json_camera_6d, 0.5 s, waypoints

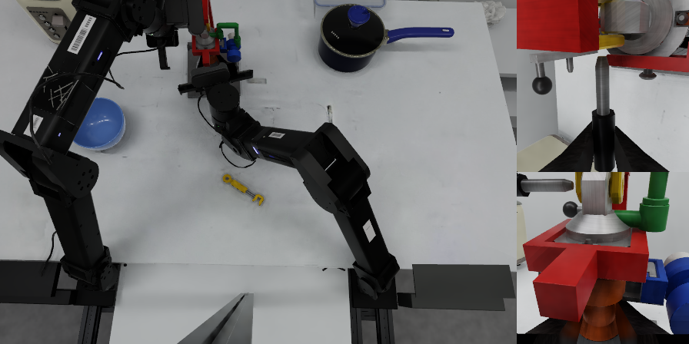R -115 -274 785, -25 -92 30, 97 -24 8, 26. L -189 -303 700, 0 -28 96, 4 96 28, 14. Camera 769, 1 -31 -95
{"right": {"position": [-0.115, -0.274, 0.785], "rotation": [0.006, -0.309, -0.951, 0.968, -0.237, 0.083], "gripper": 0.026}, "left": {"position": [-0.189, -0.303, 0.700], "rotation": [0.999, -0.043, -0.009, 0.044, 0.958, 0.283], "gripper": 0.014}}

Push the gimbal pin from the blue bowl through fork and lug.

{"right": {"position": [-0.116, -0.277, 0.786], "rotation": [-0.006, -0.310, -0.951, 0.965, -0.249, 0.076], "gripper": 0.000}, "left": {"position": [-0.189, -0.303, 0.700], "rotation": [0.999, -0.042, -0.008, 0.043, 0.958, 0.283], "gripper": 0.000}}
